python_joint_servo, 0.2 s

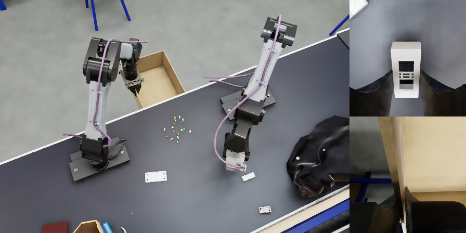R joints 145 134 83 -41 0 -36, -286 -79 -80, 3 -3 -100, 0 100 -3, 4. L joints -46 73 31 -27 -4 -10, 156 158 18, 30 -20 -93, -57 -83 -1, 35. Camera 452 -204 1118, -42 18 -89, 39 92 0
right.servo_j([2.523, 2.345, 1.451, -0.712, -0.008, -0.623])
right.gripper.move(0.004)
left.servo_j([-0.795, 1.280, 0.533, -0.467, -0.072, -0.183])
left.gripper.move(0.035)

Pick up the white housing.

right.gripper.move(0.000)
left.servo_j([-0.803, 1.274, 0.537, -0.472, -0.079, -0.188])
left.gripper.move(0.000)
